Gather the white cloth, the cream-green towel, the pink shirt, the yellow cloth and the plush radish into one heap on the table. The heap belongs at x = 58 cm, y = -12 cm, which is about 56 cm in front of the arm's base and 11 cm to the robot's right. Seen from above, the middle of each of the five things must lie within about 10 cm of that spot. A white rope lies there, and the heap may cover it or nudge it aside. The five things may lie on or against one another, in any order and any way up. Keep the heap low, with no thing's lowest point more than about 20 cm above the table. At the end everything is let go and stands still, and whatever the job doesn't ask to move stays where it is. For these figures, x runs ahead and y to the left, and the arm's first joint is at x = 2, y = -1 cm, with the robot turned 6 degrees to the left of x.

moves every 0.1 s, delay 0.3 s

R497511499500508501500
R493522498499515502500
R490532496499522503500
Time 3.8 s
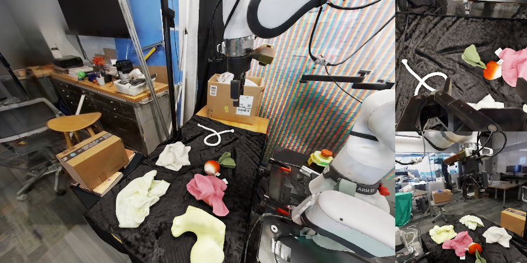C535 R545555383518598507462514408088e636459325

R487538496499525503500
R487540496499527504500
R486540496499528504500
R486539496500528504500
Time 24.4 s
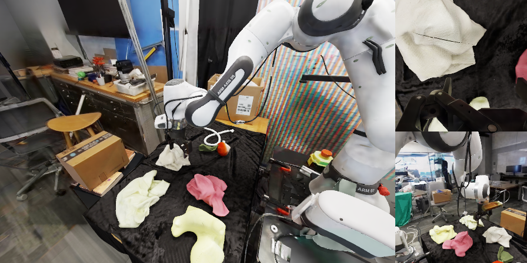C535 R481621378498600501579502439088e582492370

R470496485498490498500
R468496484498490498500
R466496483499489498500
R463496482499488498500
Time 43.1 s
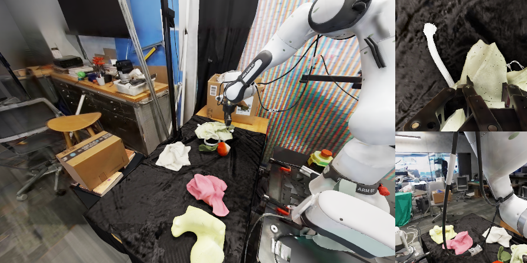C535 R553628450501600496497496400035e609486384

R488518514505498500490
R488517514505499500490
R489517513504499500490
R489517513504498500490
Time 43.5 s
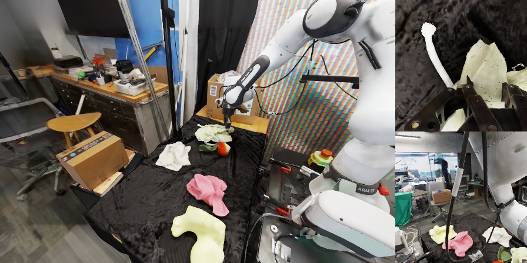C535 R553634450500600496498496400035e608489387

R489514513504498500490
R489512513504498500490
R490510513505498500490
R490509513505498500490
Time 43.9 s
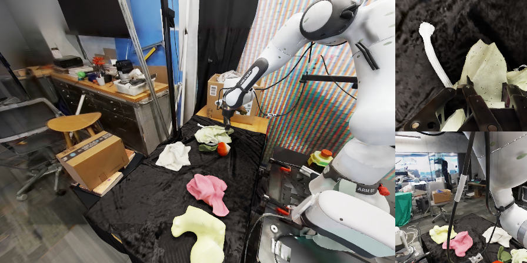C535 R553637450500600496497496400035e607490388

R490509512504498500490
R490508512504498500490
R490508512504498500490
R490508512504498500490
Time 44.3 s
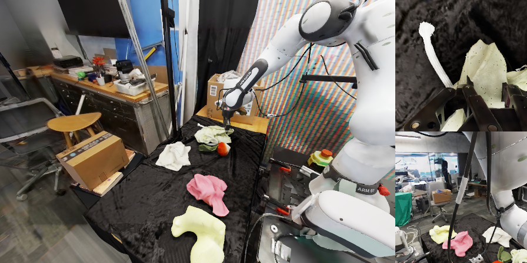C535 R553637451500600496497496400035e607491388

R490508511504498500490
R490509511504498500490
R491508510503499500490
R493507509503499500490
R493506508
R494506508
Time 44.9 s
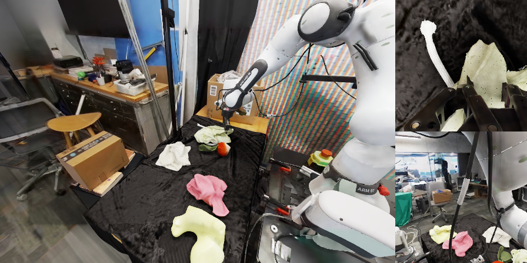C535 R552637452500600497498497400035e606491389

R494506507
R494506507
R494506507
R494506507
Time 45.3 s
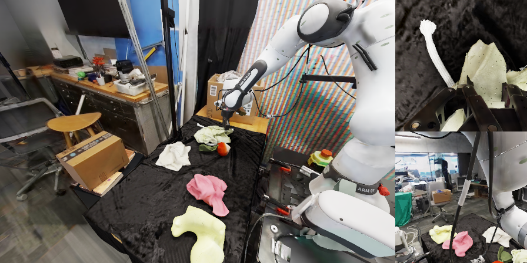C535 R552638452500600497498497400035e606492389

R494506507
R494505506
R496504505
R497502503
R499501502
hold
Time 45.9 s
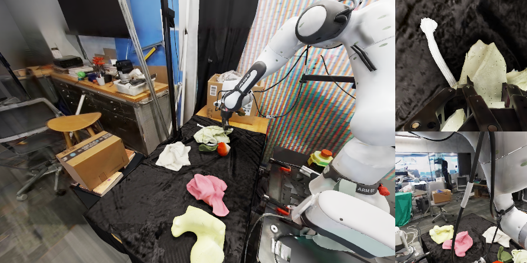C535 R551639453500600499499499400035e605493389

hold
hold
R500499501500500500523
R500498500500500500523
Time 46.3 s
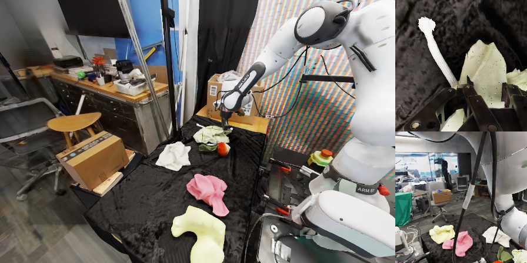C535 R550639454500600500499500400035e605493390

R500496500500500500523
R500494500500500500517
R500488500500500500508
R500481499
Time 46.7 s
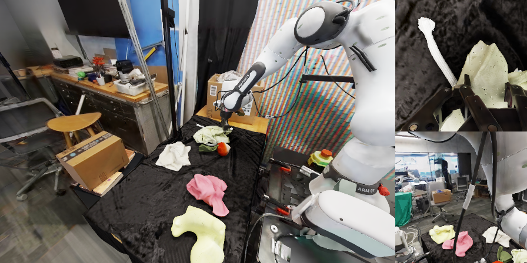C535 R550639454500600500499500400046e605493390

R501467497
R501453494
R498440478498503499500
R495433461497506499500
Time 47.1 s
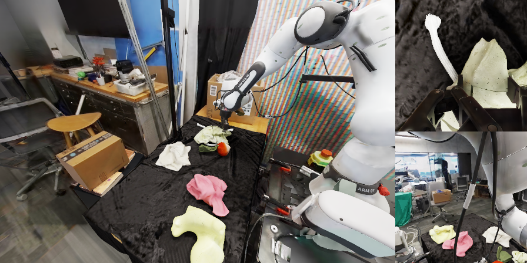C535 R550638455500600501499501400058e605493389

R493446445497508499500
R494462437497509499500
R495477434497509499500
R500487447497507499500
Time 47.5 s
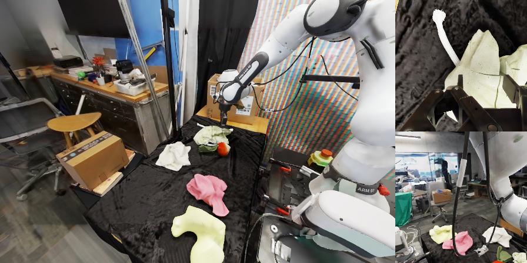C535 R546625454499600502496502400058e606486384

R499491450497507500500
R497492451498508501500
R494492448498509501500
R496492456499507501500
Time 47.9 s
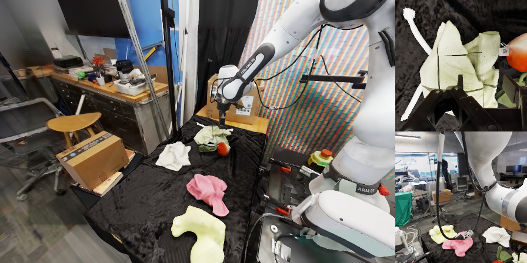C535 R542619440501600502489502401058e606479376

R495491454499507501500
R494491452499508501500
R493491448499509501500
R496491456499507501500
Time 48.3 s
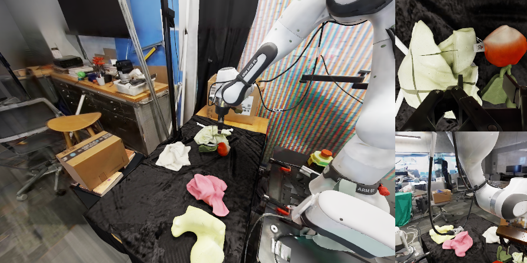C535 R539620429501600500482501402058e604477371

R496491455499507500500
R496491454499507500500
R494491450499508501500
R496491458499507501500
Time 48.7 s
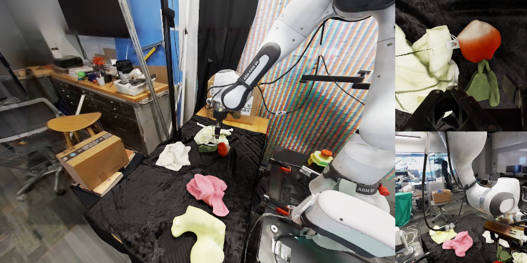C535 R534620416501600500475501403058e602475366

R496492457499507501500
R496492456499508500500
R495492451499509500500
R497492459500507500500
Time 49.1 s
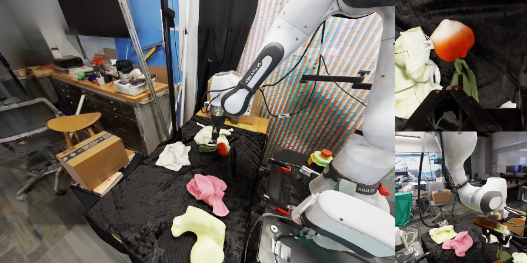C535 R530620405501600500469500405058e600473362

R497492457500507500500
R497492457500507500500
R495492453500508500500
R498492462500506500500
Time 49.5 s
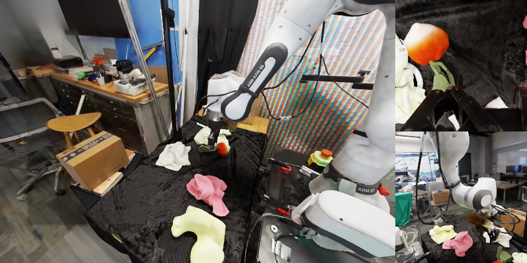C535 R526621393501600500462500408058e599472358

R498492460500506500500
R498493459500507500500
R496493455500508500500
R498493462500506500500
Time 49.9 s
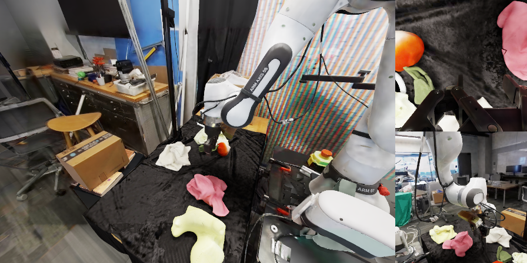C535 R522621382501600500455500410058e597472354

R498493461500506500500
R497493461500507500500
R497494458500508500500
R499494464500506500500
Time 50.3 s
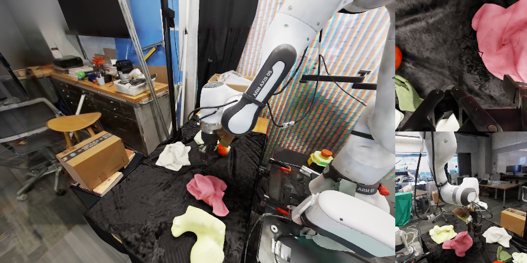C535 R518621371500600500450500413058e595472351

R499494468500505500500
R500495473500505500500
R501495477500504500500
R501495479500504499500
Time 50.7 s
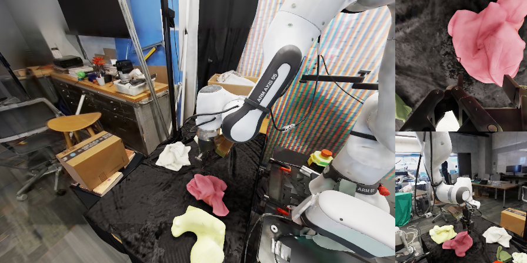C535 R514621359500600499443500418058e593472347

R502495482
R502495485
R502495487500502499500
R502496489
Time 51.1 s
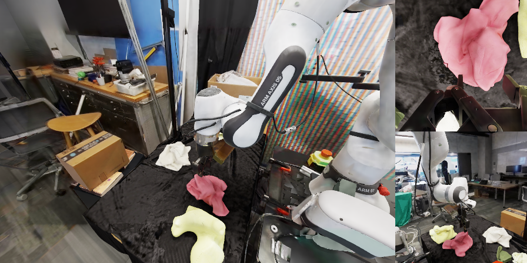C535 R512621352500600499440499420058e592472345

R502496489
R501496489500501499500
R502496491
R503496493
